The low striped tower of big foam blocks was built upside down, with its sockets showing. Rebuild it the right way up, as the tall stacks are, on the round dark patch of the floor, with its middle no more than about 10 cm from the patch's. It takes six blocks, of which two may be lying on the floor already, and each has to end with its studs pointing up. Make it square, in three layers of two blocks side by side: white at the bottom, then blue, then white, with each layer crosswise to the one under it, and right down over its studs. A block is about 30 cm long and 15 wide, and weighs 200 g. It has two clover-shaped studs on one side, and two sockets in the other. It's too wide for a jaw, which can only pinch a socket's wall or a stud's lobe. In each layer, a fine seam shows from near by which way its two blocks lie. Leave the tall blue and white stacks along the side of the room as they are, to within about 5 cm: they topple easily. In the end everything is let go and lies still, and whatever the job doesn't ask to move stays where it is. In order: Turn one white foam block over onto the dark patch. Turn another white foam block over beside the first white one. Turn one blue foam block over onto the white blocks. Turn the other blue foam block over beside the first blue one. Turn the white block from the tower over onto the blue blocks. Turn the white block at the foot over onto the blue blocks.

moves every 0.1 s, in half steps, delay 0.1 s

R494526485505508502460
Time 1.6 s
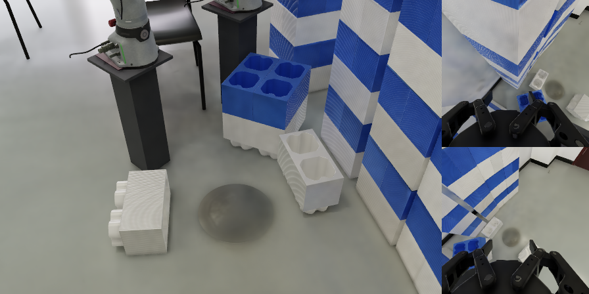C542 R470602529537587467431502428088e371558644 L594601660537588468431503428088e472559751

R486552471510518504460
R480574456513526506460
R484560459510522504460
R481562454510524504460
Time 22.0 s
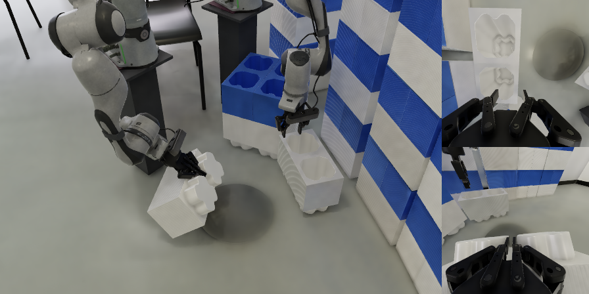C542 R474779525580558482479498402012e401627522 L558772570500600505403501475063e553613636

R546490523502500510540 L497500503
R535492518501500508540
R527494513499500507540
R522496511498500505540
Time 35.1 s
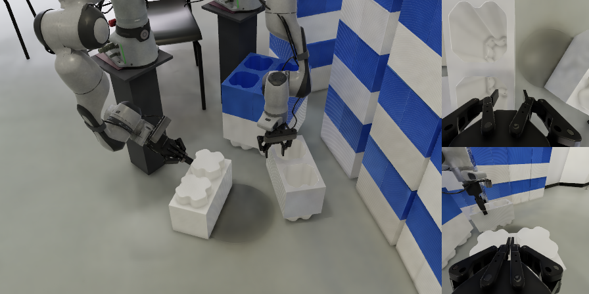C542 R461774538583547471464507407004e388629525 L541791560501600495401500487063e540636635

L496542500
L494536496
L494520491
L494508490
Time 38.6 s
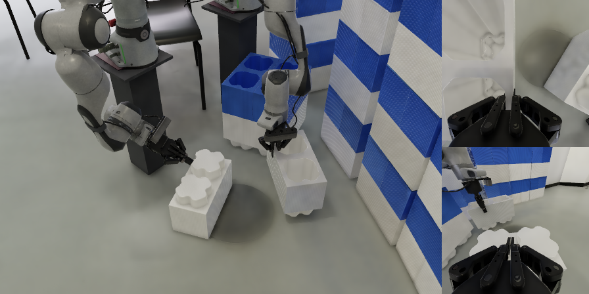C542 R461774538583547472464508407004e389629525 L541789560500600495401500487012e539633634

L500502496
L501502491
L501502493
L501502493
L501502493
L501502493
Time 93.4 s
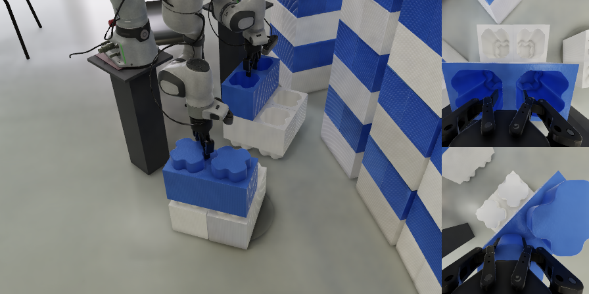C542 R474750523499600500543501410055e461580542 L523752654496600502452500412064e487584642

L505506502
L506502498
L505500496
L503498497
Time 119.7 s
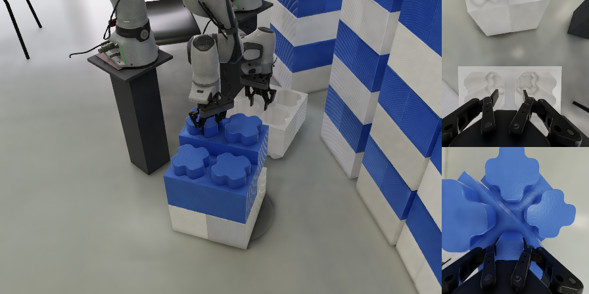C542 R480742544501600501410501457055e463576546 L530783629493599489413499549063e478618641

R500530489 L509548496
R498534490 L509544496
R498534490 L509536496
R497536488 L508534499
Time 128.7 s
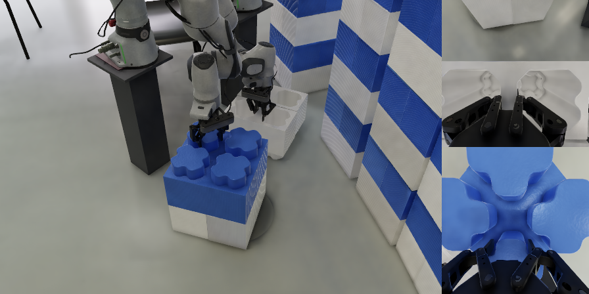C542 R480757543502600500410502456082e464591539 L531797628494599489413500549027e488629638

R491394510510508504500 L494422490495494515490
R490398519523518508500 L488402475490486528490
R494402524528526510500 L490382463486482540490
R502404525530530510500 L495368461484478547490e598362459
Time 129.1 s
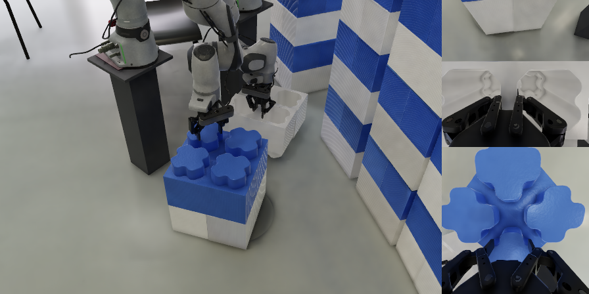C542 R479746542498600507407501463082e465577548 L530789624486598484411495545027e492621635

R510404530532532509500 L498356464483474550490e611358466
R512406534532534511500 L498348468482472552490
R512408534532534511500 L498342473483474554490
R512408534534534510500e464428549 L494340479483474554490
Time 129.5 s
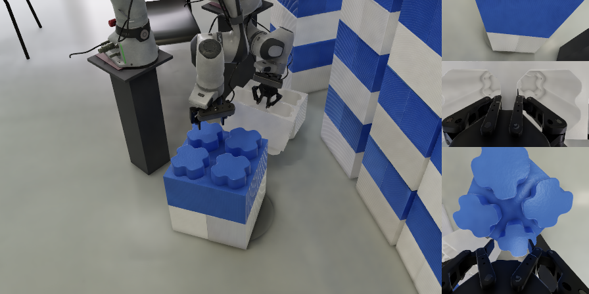C542 R481736544496598520403500476082e468565561 L532775617470592474409481537027e505607631

R514410535534532510500e454436531 L493340483486474555490
R517408532534532510500 L490340487486472555490
R525408529533534508500 L491344488488474556490
R532406526533534508500 L491346488488474556490
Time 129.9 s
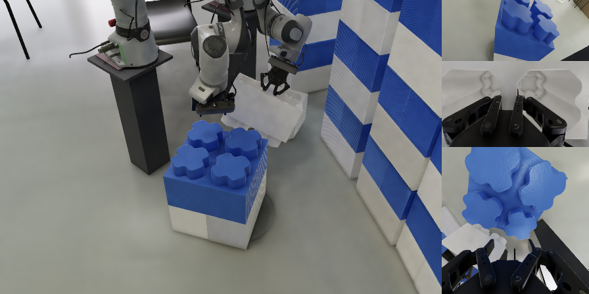C542 R483725547494593536400497493082e464557566 L536755611454579460412464530027e521593631

R536406526533532508500 L491348488486474557490
R539406527533532508500 L493352488487474559490e583422540
R543408526533532508500 L491356488487474559490e584434542
R545408525533532508500 L493360488487474559490
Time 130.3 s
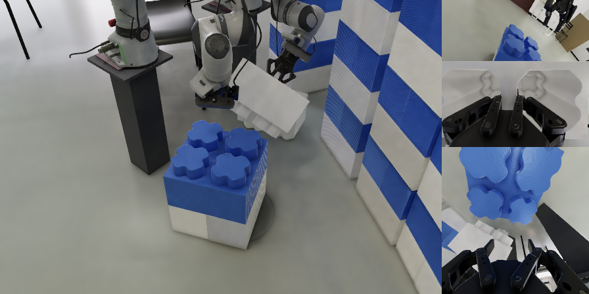C542 R488713550497586550401491510082e459552568 L539737608442562447419446525027e534584635

R546408523535532507500 L491366488487474559490
R547408520535532507500 L487372490488476561490
R548408517535532507500 L483382490488478561490
R550408517535534506500 L481388490489478563490
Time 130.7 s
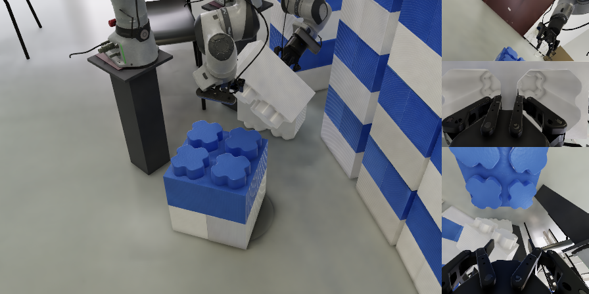C542 R493702554501578563404482523082e456549568 L543722604438542434430431521027e546580640

R554410517535536506500 L478396489487480564490
R557410518535536506500 L479400491487480564490
R556412516536536503500 L479410491486480562490e560512526
R558414516536536503500 L480420493487482564490e558522522
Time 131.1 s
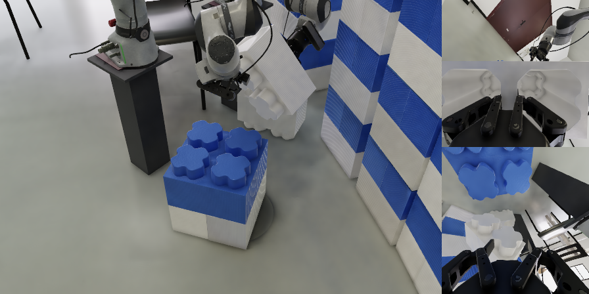C542 R500690556508566574412470537082e454549567 L545708600440518422448417521027e556580644

R555418514536536503500 L481430495485482564490
R555420513534536504500 L481436495483482565490
R551426510534534504500 L481448495484484562490
R547434509531532503500 L482460492484484558490
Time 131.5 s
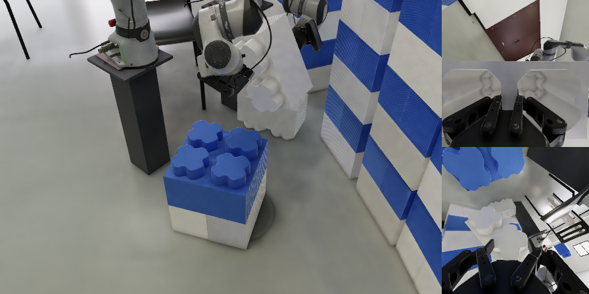C542 R505682558517557581420460545082e453549566 L544700599447499415464410524027e564584647

R539444506526528500500 L484468491488488550490
R536450505525526498500 L486474493489490548490
R532454504523524497500 L487476494490492545490
R529458503523522497500 L487476494489492543490
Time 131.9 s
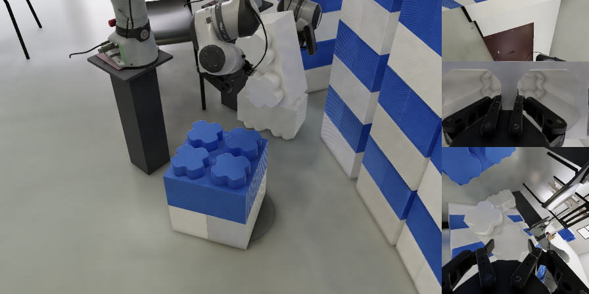C542 R509677559525548584428452550082e452549565 L544698598456485412478407528027e569590649

R527462502521520498500 L488478496490494539490
R525464503523522499500 L488480496489492543490
R526466505525526498500 L488482496486490546490
R523470504525526498500 L488484496486490546490
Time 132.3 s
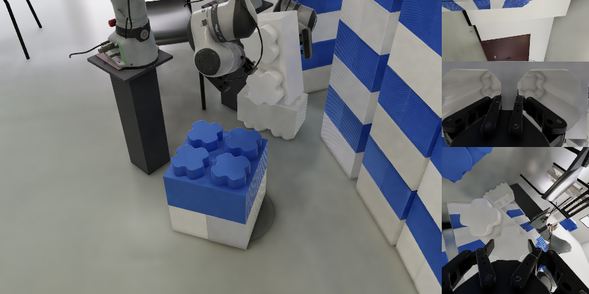C542 R511673560532543585434446552082e451549564 L543696596464475410488406531027e572596650

R519476503518518497500 L487486501489496537490
R515480500513512495500 L490490506494500528490
R515480500508508493500 L492488507496504521490
R517480500508508493500 L494484507497504519490
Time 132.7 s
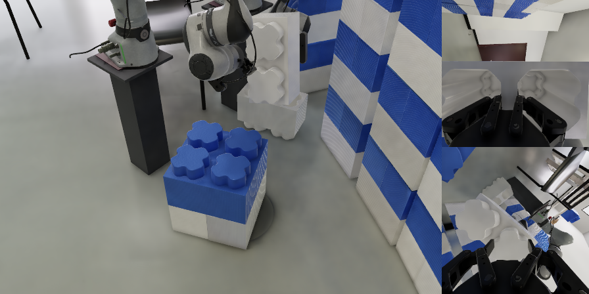C542 R512672560536538585439441553082e451549563 L543696595472468410495406534027e575602650

R515480500508506493500 L491482506497506519490
R515480500507506491500 L490482506497506519490
R511484500506504493500 L487488505499506513490
R508490499502504495500 L487494505499506509490
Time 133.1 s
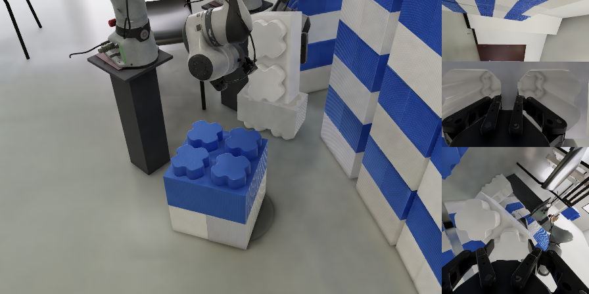C542 R513670560539535585439440553082e451549563 L544695595473465410501407536027e575603650

R504494500 L487496505e497502499
R503498501 L491498504
L497498503
L499498503
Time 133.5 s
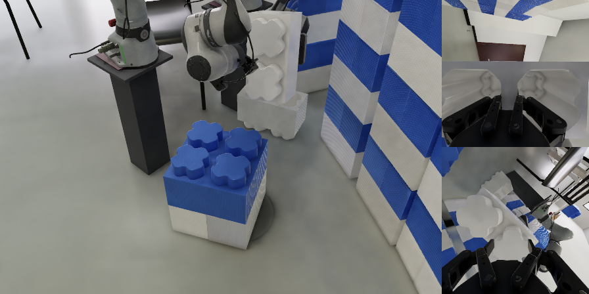C542 R514670560540534585439441553082e451549562 L542694596473465411504407536027e574603650

L499498503
hold
hold
hold
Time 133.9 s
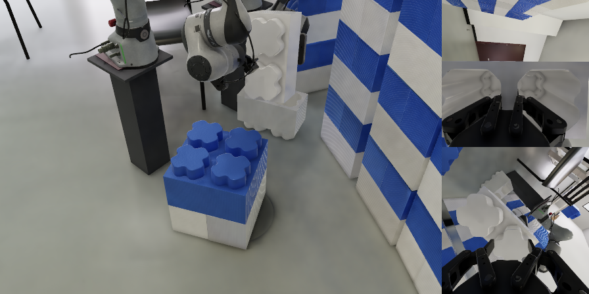C542 R514670560540534585439441553082e451549562 L542694596472464411505407536027e574603650

hold
hold
hold
hold
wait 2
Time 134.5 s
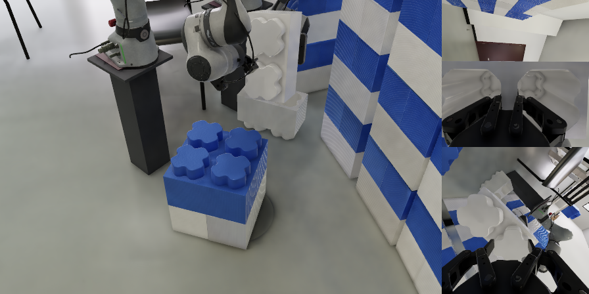C542 R514670560540534585439441553082e451549562 L542694596472464411504407536027e574603650

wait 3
R513504516
R525510535501502502500
R534520553
R535528566
R525524550
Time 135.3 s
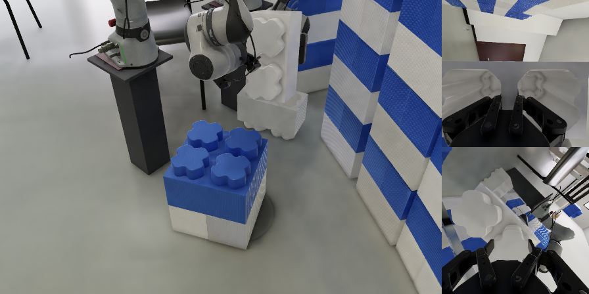C542 R517671565542533585439441553082e451549563 L542694596472464411504407536027e575603650

R520522546
R519520537
R520520535
R516518530
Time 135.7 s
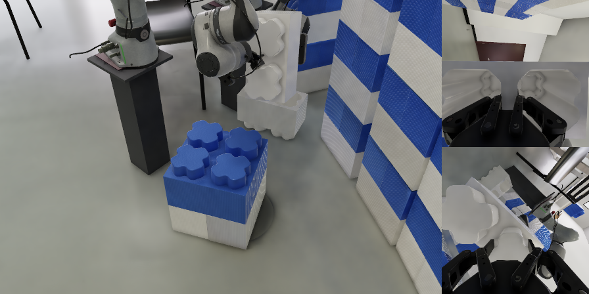C542 R521673572541533585439440553082e453549565 L542694596472465411504407536027e575603650

R515518526
R513516523
R513516521
R512516519
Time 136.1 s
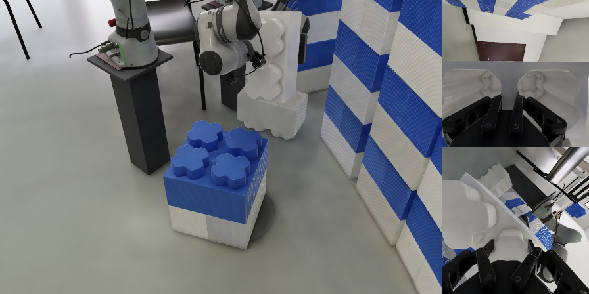C542 R522674576541533585439440553082e454549566 L542694596472464411504407536027e574603650

R511516517
R510514515
R509514512
R507512506
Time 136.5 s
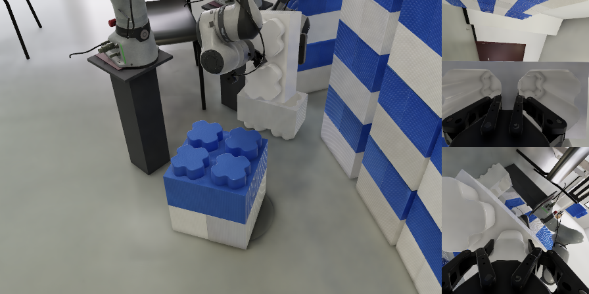C542 R523675578541533585439440553082e455549567 L542694596472464411504407536027e574603650

R504510500
R504510499498498501460
R504510499498498501460
R504510499498498501460
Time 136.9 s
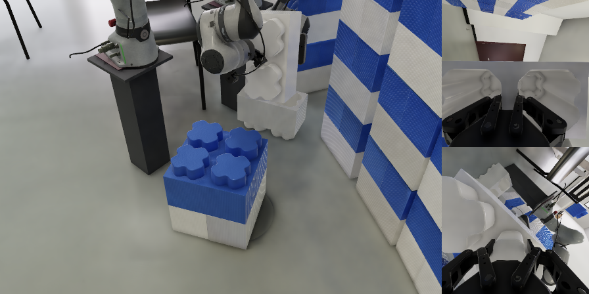C542 R523675578541533585439440553069e455549567 L542694596472465411504407536027e575603650

R504510499498498501460
R504508499498498501460
R504508500498498501460
R503508501498498501460
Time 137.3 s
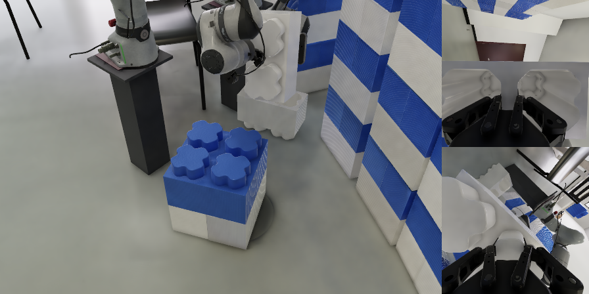C542 R523675578541534585440441553055e455549567 L542694596472465411504407536027e575603650

R503508501498498501460
R502508499498498501460
R502508499
R500508500
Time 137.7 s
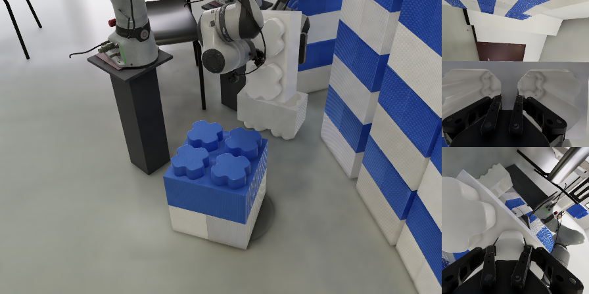C542 R524676578541534585439441553055e455549567 L542694596472465411504407536027e575603650

R500508500
R500506500
R500506500
L497496499
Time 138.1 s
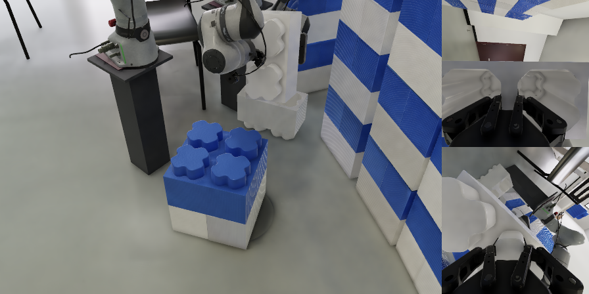C542 R524676578541534585439441553055e455549567 L542695596472465411503407535027e575603650

L497496499
L497496499
L497496499
L497496499
L497496499
L497496499
L497496499
L497496499
L497496499
L497496499
L497496499
L497496499498500501537
L497496499498500501537
L497496499498500501537
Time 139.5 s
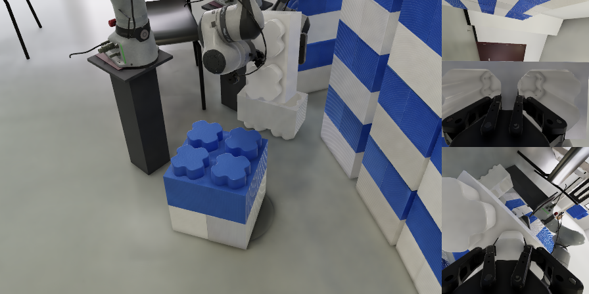C542 R524677578540534585439441553055e456550567 L542694596472464411504407537035e574603650

L501504502502500499528
R500492494 L511512506504498499518
R500488494 L519516510506496498508
R499482496 L519518510506496498500
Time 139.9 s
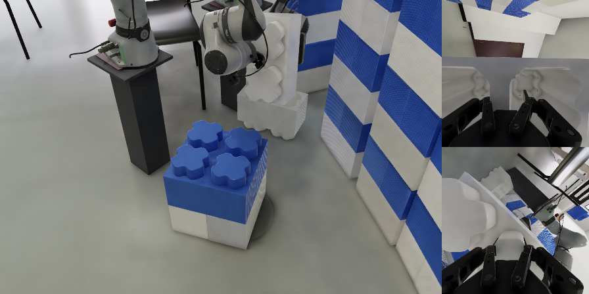C542 R524679579539536585439441553055e457550567 L540692595471462412505408538064e573602649

R499482496 L516516509506496498500
R497482497 L509514507
R497482499 L503512503
R499484503 L497510499
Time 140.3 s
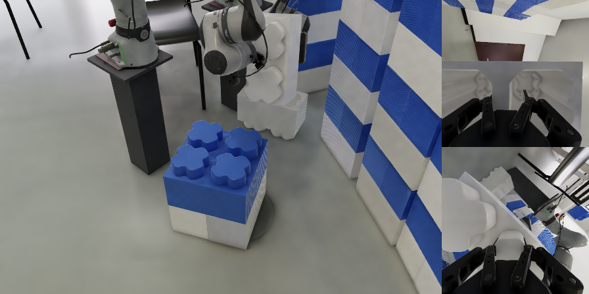C542 R524678577540536584440441554055e456550567 L542693596472464411504407536063e574602650

R498484505 L495508498
R498488505 L497506497
R496490500 L501508508
R491494495 L508510520
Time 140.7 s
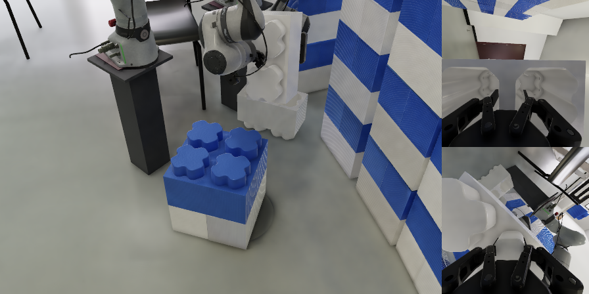C542 R524677578540535585439441553055e456550567 L542694596472465411503407536063e575603650

R486494486 L519518542
R483492479 L527524562
R479490470491500506490 L523506547510496509500
R478486461481500512490 L519484525520490518500
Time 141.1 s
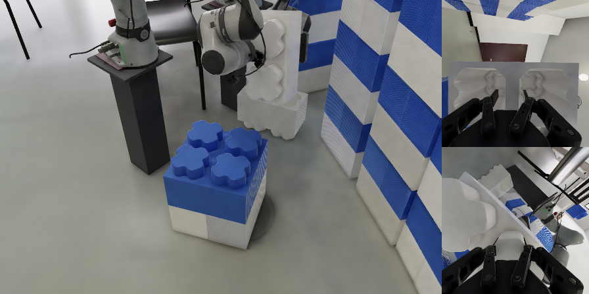C542 R523675576541534585439442553055e454549567 L545697601472468409502405532063e576603651

R478484457472500516490 L512468502529486525500
R480486454467502520490 L508462488538484526500
R476488456463502521490 L507460484543484526500
R472492457463502521490 L509462490545484527500
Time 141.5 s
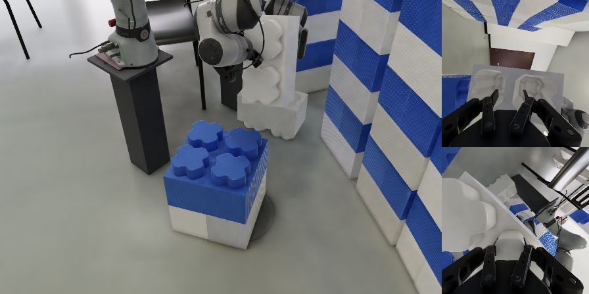C542 R520672567538547579442446560055e449544570 L548697602484482403512402517063e576594654

R471498455463502521490 L513472501545484527500e474358543
R471502454463504521490 L516482509545484527500e471366546
R470506452463504521490 L520496518543482528500
R469508450461504522490 L522506522543482526500
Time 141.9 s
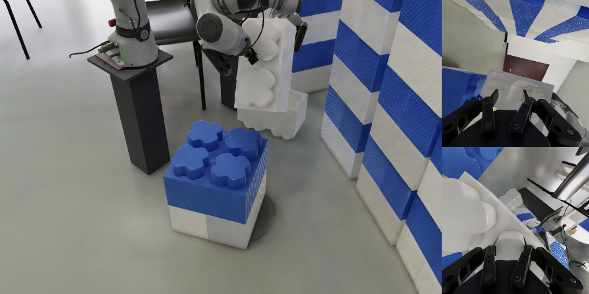C542 R515671560533563570446452569055e443539576 L549698602492504400524403494063e572578658

R469512450461504522490 L520518529543482526500
R472512451463504519490 L519528531541482527500
R472516451463504519490 L519540536541482527500
R474520450462504517490 L520550539541482527500
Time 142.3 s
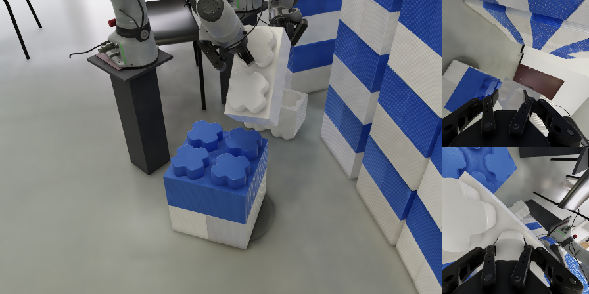C542 R511672553528576559449459576055e439537579 L552704607499524403536410477063e569568661

R475524454464504517490 L519558542538482526500
R478524457465504516490 L517562543538484524500
R485520467471504514490 L513548532526488517500
R486522471473502513490 L512550530526488516500e506502504
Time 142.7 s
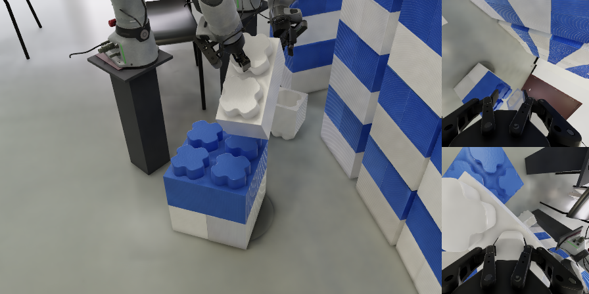C542 R507675547521586546453468582055e437535582 L554714615503545411550422462063e567565663

R488524470472502511490 L515558531526488516500e513512501
R488524470474502510490 L516562528524488516500
R489526472472504511490 L516570530524488516500
R491528471472504511490 L513580533526488517500
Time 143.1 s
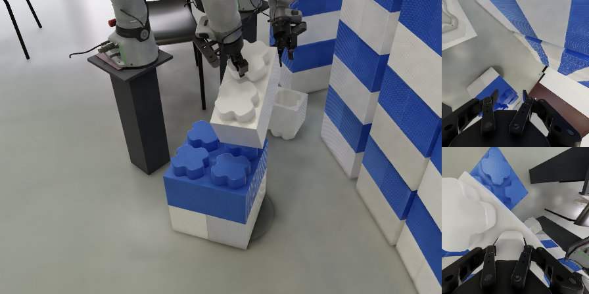C542 R504679543516592537454474585055e436535583 L556722622504558418558432455063e568565663

R491530473472502511490 L512588536526488517500
R495532476472502511490 L510592537526488517500
R496536478471502509490 L509596539526488517500
R497538477471502509490 L511598543526488517500
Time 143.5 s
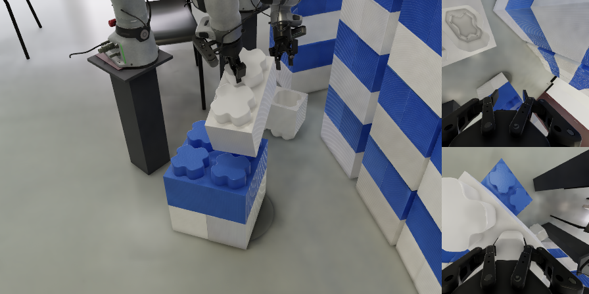C542 R502683540511596526456481588055e437535584 L556733630503569428566445449063e570570661

R501532480479502506490 L512576530520492511500
R501536482480502508490 L510576530520492511500
R503542480478502509490 L508580536522490513500
R502548478474502510490 L506590543525488514500
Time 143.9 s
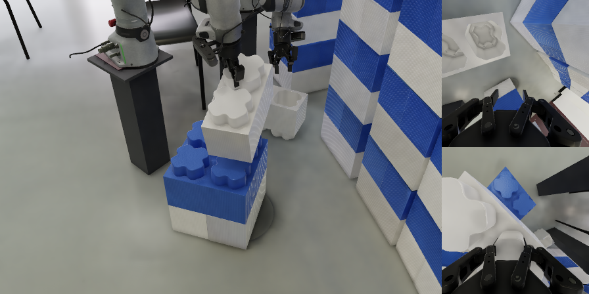C542 R500687538506598516457488589055e439536584 L556744638500579438573458446063e573577659

R506542483477500507490 L507574529519492510500
R507546484477500507490 L503578533520492511500
R507550484475500508490 L500582539522490513500
R506554483473500509490 L499588546525490514500
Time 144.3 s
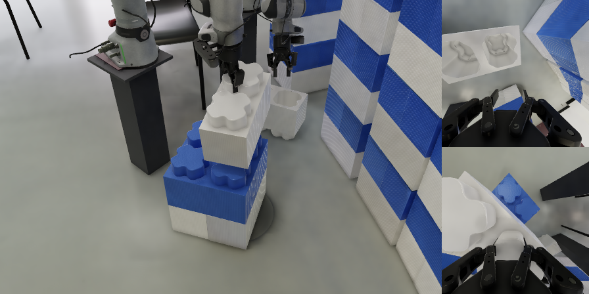C542 R499692537502600507457494590055e443537584 L556753645497585447578469446063e575584657

R507558486479500506490 L494592550527488515500
R510554487484500504490 L489590548529488514500
R511548485489500500490 L487584542527490515500
R513538484491500499490 L490568528520494511500
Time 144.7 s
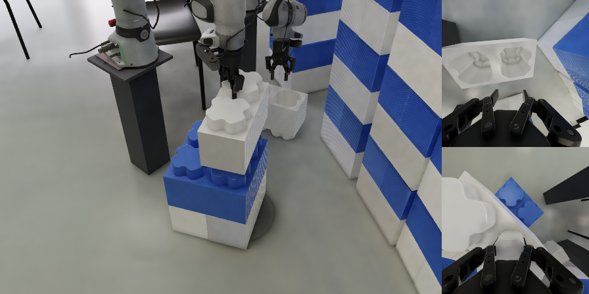C542 R498699538498600501457498590055e449540583 L554764654493591460583483447063e577592655

R517530484492500497490 L486558519517494510500
R523526487494500496490 L484548513514496509500
R523522488494500496490 L482542509514496509500e483540473
R523520488494500496490 L483536507512496508500e478536472
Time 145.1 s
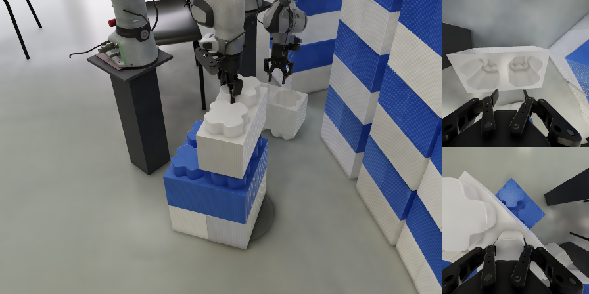C542 R497702537497600500457499590055e452541582 L552769658490594468586492449063e577598654

R523520487496500495490 L484532504511498506500
R523518487 L486530503510500504500
R523518487 L490530506509500505500
R522518485494498496490 L491530506508500503500
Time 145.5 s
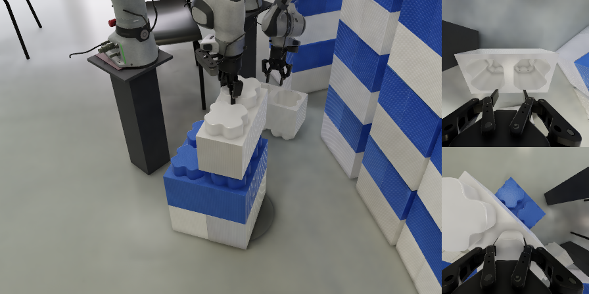C542 R497703537497600501458498591055e453542582 L550771660488595472587497451063e575600651

R522518485494498496490 L493528505508498503500
R521516487494498496490 L496524501
R522514489497498497490 L499520496e485520484
R522512489497498497490 L499518492e485516484
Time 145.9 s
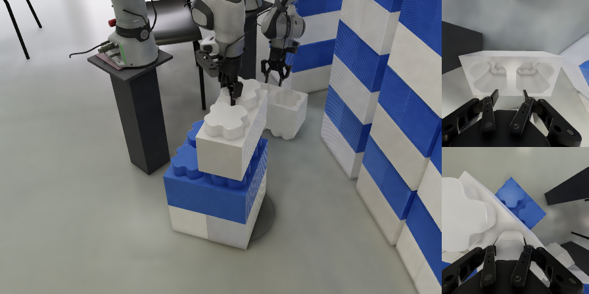C542 R497704537497600500458499591055e453542581 L549773661487596475588499452063e575602651

R523510488496498495490 L499516492
R522510489496498495490 L500516494
R518510491 L500514496
R510510492 L502510499
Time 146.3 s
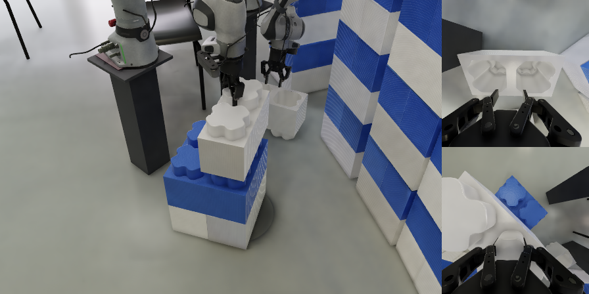C542 R499704536499600499458500591055e454543581 L549774660487596475588500452063e574603650

R504506494 L503506501
R500502496 L503502503
hold
R500496500
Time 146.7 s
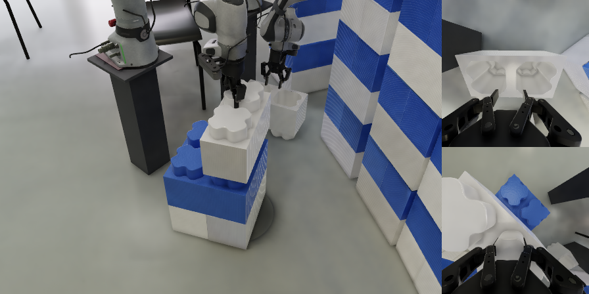C542 R500706535499600498458501591055e456544580 L549775660487596476587500451063e573604649

R501496502
R501496504 L497496499
R499496503 L497496499
R499496503 L497496499
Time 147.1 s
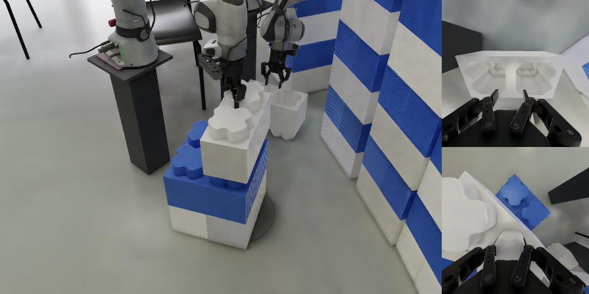C542 R500706535499600498458501591055e456544580 L549775660487596476587500451063e573605649

R499496503 L497496499
R499496503 L499496498
R499496503 L499496498
R494494500 L499524503
R487492501 L498550505
R487492501 L498552505
R487494501 L498560505
R488496503 L500560504e487560488
R490500502 L503558501e484556487
